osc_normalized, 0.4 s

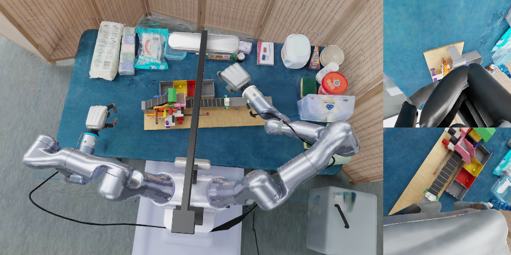R 432 -102 290, 4 31 -95, 71 66 25, 20, tips -11 101 115, -23 126 133, -28 81 85, -45 82 78, -63 85 73. L 295 355 173, 36 -56 -74, 93 13 36, 19, tips -5 94 117, 14 116 145, 16 84 79, 34 89 74, 51 87 66. Camera -70 -10 1304, 29 3 -96, 9 -100 0

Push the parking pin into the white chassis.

[0.106, 0.131, -0.070, 0.285, 0.284, -0.217, 0.79, 0.007, 0.010, -0.021, 0.001, -0.026, -0.007, 0.000, 0.000, 0.000, 0.000, 0.000, 0.000, 0.000, 0.000, 0.000, 0.034, -0.069, -0.078, -0.401, 0.229, 0.093, 0.78, -0.003, 0.005, -0.011, 0.000, -0.021, -0.009, 0.000, 0.000, 0.000, 0.000, 0.000, 0.000, 0.000, 0.000, 0.000]
